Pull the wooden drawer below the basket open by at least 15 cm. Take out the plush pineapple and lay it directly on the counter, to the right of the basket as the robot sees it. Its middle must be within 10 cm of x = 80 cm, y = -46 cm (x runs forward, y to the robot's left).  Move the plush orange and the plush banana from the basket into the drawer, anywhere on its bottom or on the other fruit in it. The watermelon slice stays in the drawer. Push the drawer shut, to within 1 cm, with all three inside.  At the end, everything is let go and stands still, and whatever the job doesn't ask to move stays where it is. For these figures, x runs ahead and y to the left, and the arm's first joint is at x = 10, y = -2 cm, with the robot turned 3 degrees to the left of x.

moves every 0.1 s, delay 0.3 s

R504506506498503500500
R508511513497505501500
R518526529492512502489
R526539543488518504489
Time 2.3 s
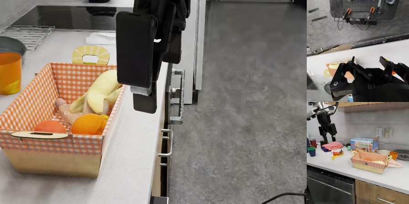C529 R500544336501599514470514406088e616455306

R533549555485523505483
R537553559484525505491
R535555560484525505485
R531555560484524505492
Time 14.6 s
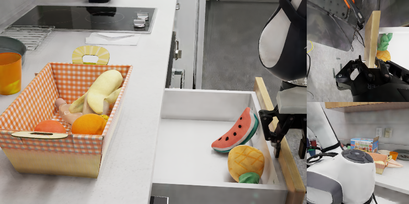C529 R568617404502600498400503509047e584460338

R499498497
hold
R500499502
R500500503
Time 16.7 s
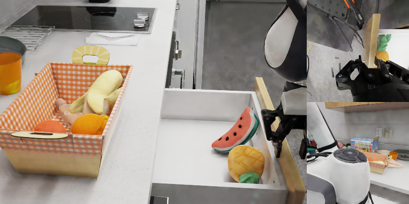C529 R568616403500600500400500508047e587459337

R493473500
R485460498499501498500
R478449495498503499500
R471458490497505493506
R468469489497507486506
R466483488497507480515
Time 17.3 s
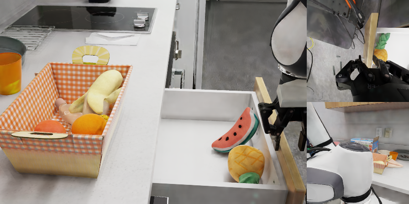C529 R566609404505600501400505506047e591457335

R465494490497507475510
R467502494498507472508
R471507499498507470500
R480523503499506476500
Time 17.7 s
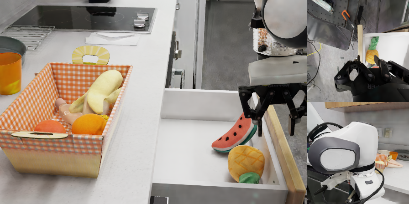C529 R555601400516598495402517512064e593457332

R487537505500505483500
R497535506501503488500
R505539505501503492500
R505540505502502496500
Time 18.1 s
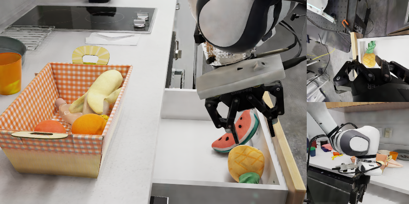C529 R546605398537593491409538515063e576462333

R503537505502502498500
R504536505
R503532505
R502527505
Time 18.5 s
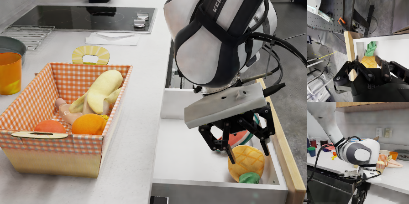C529 R548617397543590491412544516063e563469336

R501523505
R501519504
R501516504
R501510504
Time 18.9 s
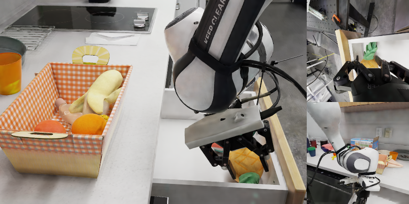C529 R549625398544589491412545518063e557474339

R500509504
R500508503
R500509503
R501511503
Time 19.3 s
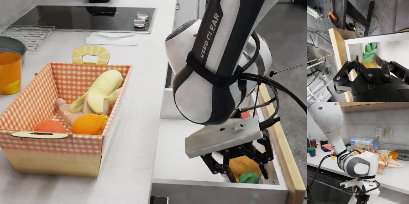C529 R549629398544589491413545518063e555476340

R501510503
R501507503
R500504503
R500502503500499501460
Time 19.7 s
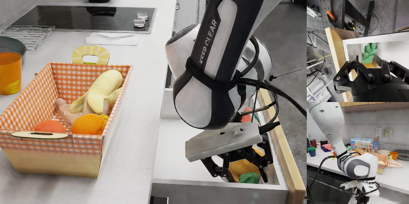C529 R549632398544589491413545518063e554478341

R499501503500499502460
R499501503500499502460
R500500502500500501460
R500500501500500501461
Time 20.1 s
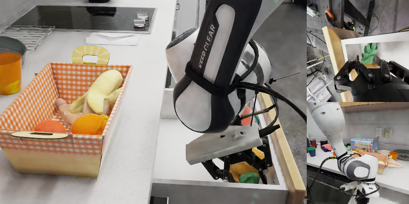C529 R550633398544589491412545518049e553478341

R500500499500500500469
R500500499500500500471
R500499499500500500471
R500499499500500500472
